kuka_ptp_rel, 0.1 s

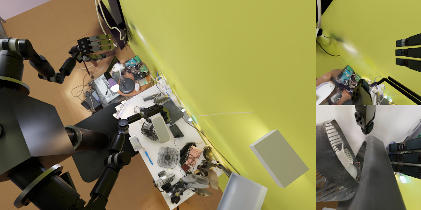R joints 131 -101 -154 -11 127 -48 -116, 473 -148 32, -26 -71 -65, -88 45 -14, 80, tips -112 -53 139, -130 -136 129, -110 -163 137, -85 -183 130. L joints -72 -79 -159 72 -138 -111 -36, 416 444 295, 78 2 -63, 63 -1 78, 114, tips -112 41 144, -161 174 130, -136 197 129, -109 216 121. Camera 393 -329 1278, 13 22 -97, 85 -52 0

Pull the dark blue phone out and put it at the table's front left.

R: PTP_REL {A1 -1.48, A2 3.28, A3 -0.35, A4 -6.30, A5 -0.62, A6 0.75, A7 -1.38}
R: GRIP(80.2)
R: SET_thumb({thumb_x -0.9, thumb_y 0.6, thumb_z 0.2})
